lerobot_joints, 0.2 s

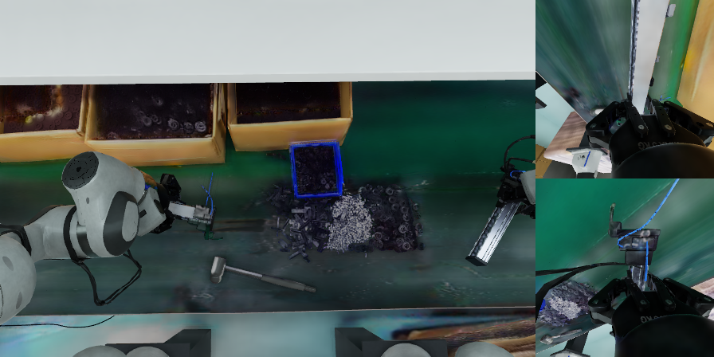R joints -107 37 72 -135 -46 127 -145, 384 -556 86, -11 8 -99, -58 -82 0, 33. L joints -103 -16 103 -156 0 156 104, 388 230 74, -5 -27 -96, 98 -22 1, 33. Camera 241 17 1059, 22 0 -98, -1 -100 0
{"right_j1.pos": -107.4, "right_j2.pos": 37.3, "right_j3.pos": 72.2, "right_j4.pos": -134.7, "right_j5.pos": -46.5, "right_j6.pos": 127.4, "right_j7.pos": -144.7, "right_grip.pos": 37, "left_j1.pos": -102.8, "left_j2.pos": -15.7, "left_j3.pos": 102.9, "left_j4.pos": -155.6, "left_j5.pos": -0.2, "left_j6.pos": 155.6, "left_j7.pos": 104.2, "left_grip.pos": 38}

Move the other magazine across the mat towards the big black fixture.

{"right_j1.pos": -110.1, "right_j2.pos": 35.3, "right_j3.pos": 75.8, "right_j4.pos": -139.1, "right_j5.pos": -45.2, "right_j6.pos": 129.3, "right_j7.pos": -140.4, "right_grip.pos": 0, "left_j1.pos": -96.3, "left_j2.pos": -15.4, "left_j3.pos": 100.5, "left_j4.pos": -156.2, "left_j5.pos": -0.1, "left_j6.pos": 154.5, "left_j7.pos": 107.8, "left_grip.pos": 0}
